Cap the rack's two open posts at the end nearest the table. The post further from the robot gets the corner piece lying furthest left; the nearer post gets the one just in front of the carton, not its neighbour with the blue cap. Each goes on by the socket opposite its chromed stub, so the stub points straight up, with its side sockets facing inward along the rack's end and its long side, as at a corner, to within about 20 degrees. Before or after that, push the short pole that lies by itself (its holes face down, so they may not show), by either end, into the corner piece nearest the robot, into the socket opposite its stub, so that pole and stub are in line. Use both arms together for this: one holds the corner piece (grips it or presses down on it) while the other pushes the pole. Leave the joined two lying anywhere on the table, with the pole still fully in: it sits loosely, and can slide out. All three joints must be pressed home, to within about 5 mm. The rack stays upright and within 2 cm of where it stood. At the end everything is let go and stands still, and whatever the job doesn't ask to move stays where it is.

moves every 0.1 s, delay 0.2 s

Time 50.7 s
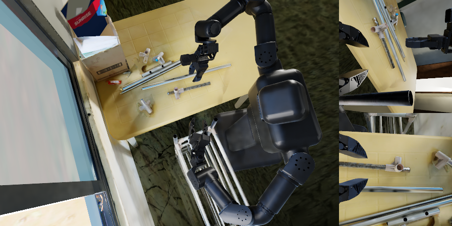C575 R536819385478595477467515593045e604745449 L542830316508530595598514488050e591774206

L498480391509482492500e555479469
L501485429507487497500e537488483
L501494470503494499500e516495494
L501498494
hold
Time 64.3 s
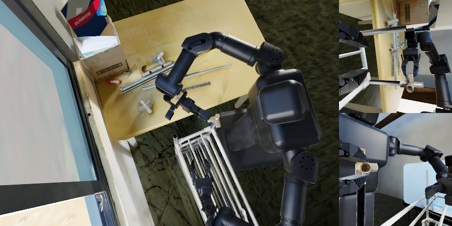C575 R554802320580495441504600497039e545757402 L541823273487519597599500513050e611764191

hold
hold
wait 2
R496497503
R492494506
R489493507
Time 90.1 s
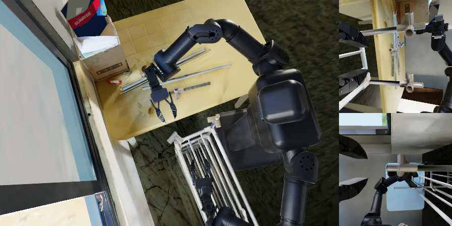C575 R504774312538516409592498538042e549730403 L541823273487519597599500513050e611764191

R498499504
R498498504
R498498505
R498498505
R497498504
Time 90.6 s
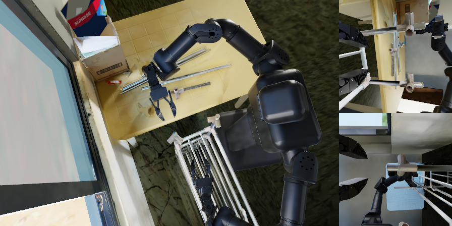C575 R504774314538516409592498539042e549730403 L541823273487519597599500513050e611764191

R498498503
R499499501e501503505
Re501503505
hold
hold
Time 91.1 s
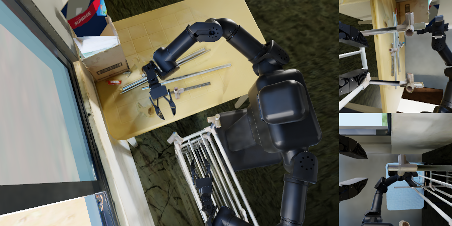C575 R503773314538516409592498539042e549731404 L541823273487519597599500513050e610764191

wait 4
L494496503498504501500e492497502
L480483510492512505500e475487508
L460462518484519510500e456472516
L448440521479523514500e448457524
L449428521477521514500e451448530
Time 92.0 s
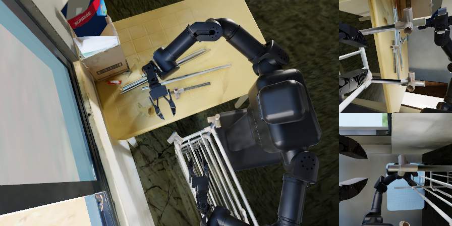C575 R503773315538516409592498538042e549731405 L534818276501530596600505497050e603759195

L459430518479516512500e463449530
L475450512486510508500e479464521
L489478504494504504500e492484510
L497496500
L500501499
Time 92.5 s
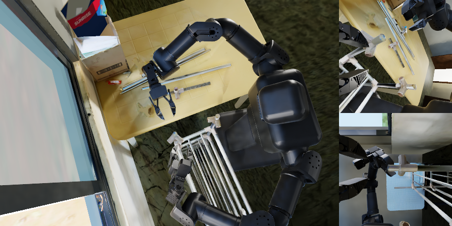C575 R503773315538516409592498538042e549731405 L518791284517556581594516469050e586741206

hold
hold
L496501501497500499500e495497505
L485499505491502496500e481491520
L475492513485504493500e467484539
L471482523483504493500e463481552
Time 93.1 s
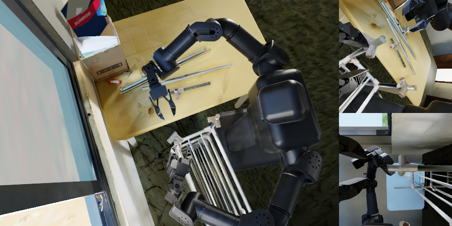C575 R503773315538516409592498538042e549731405 L516792284520561577594510467050e582739211

L476477526486503494500e469482551
L485481520491502496500e481488537
L492492508496500499500e492495516
L497498501
hold
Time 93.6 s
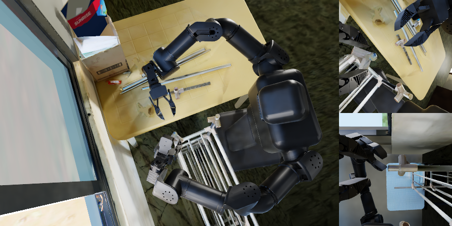C575 R503773315538516409592498538042e549731405 L507785293530573562592494462050e570733229

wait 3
L503510511501503500491
L506520521501507499491
L506521521500507499493
L504513512500503500500
L502507507
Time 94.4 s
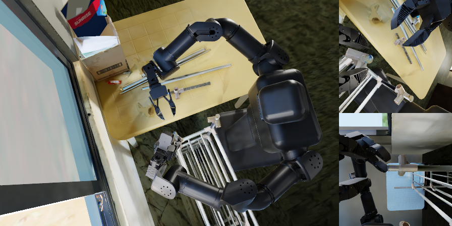C575 R503773315538516409592498538042e549731405 L509791299534572560590494456042e569735231

L503506505
L503505503
L502503501500500499460
L501502500500500499460
L500501500500500500468
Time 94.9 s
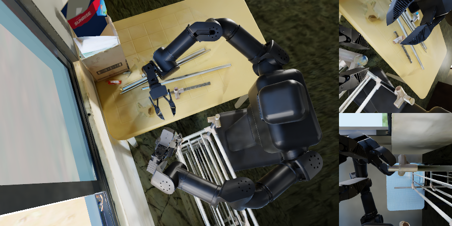C575 R503773315538516409592498538042e549731405 L510793301534572560590495456033e568736232

L500501500500500500478
L500501500500500500478
L500501500500500500478
L500501500499493500490
L500501501499486501490
L500501500499483501490
L501501500499483501490
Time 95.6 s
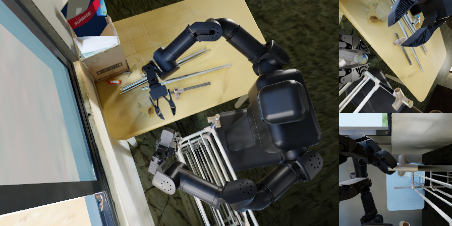C575 R503773315538516409592498538042e549731405 L509793301527572563594495466023e570733229

L501501500499483501490
L501501500499483501490
L500502500499483501490
L500502500499483501490
L500502500498483500490
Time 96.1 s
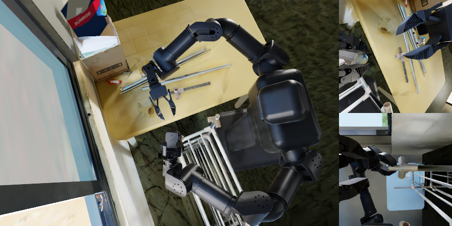C575 R503773315538516409592498538042e549731405 L509793301505573568600496497023e579726220

L501502500498483500490
L501502499498483501490
L501502499499483501490
L501502499499483501490
L501502499498483501490
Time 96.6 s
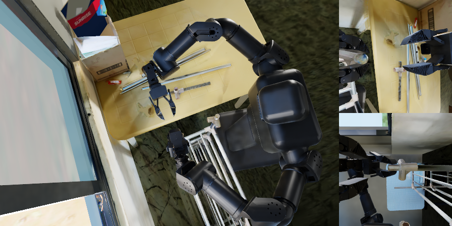C575 R503773315538516409592498538042e549731405 L508793301482574565596497529023e585722215

L501502499498483500490
L501502499499484500490
L501502499499491500524
L502502500499498500524
L501501500500500500521
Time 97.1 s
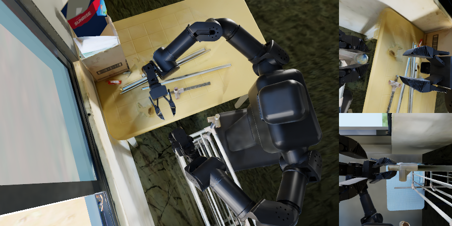C575 R503773315538516409592498538042e549731405 L508793301465575556584499554024e588720213

L500500501500500500509
hold
hold
hold
hold
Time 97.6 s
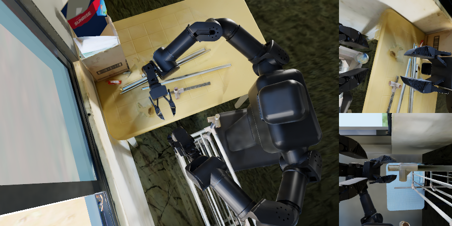C575 R503773315538516409592498538042e549731405 L508793301465575556584499554045e589719213

L503490495
L506480491
L505469491
L505465495
L503463495
L502463494
L501476496
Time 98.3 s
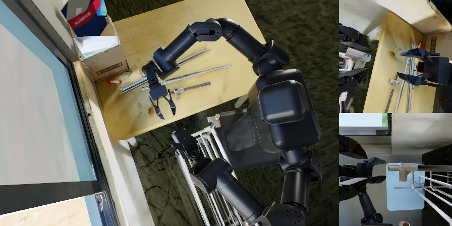C575 R503773315538516409592498538042e549731405 L511781297465575556584498554045e594715212

L500490500
hold
hold
hold
hold
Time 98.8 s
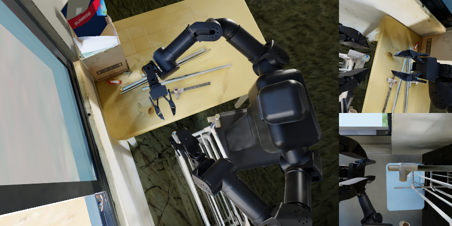C575 R503773315538516409592498538042e549731405 L511775296465575556584499554045e596712212

hold
hold
hold
hold
hold
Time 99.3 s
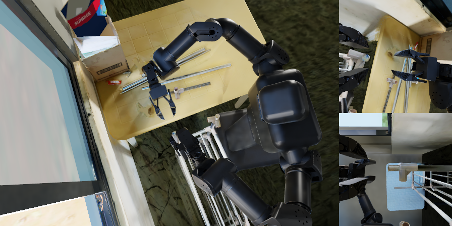C575 R503773315538516409592498538042e549731405 L511775296465575556584499554045e596712212

hold
hold
hold
hold
hold
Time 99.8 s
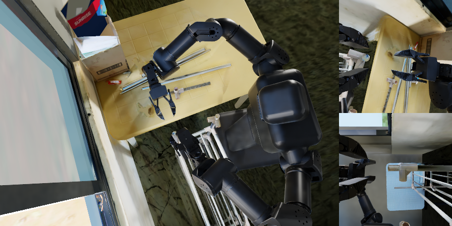C575 R503773315538516409592498538042e549731405 L511775296465575556584499554045e596712212

done
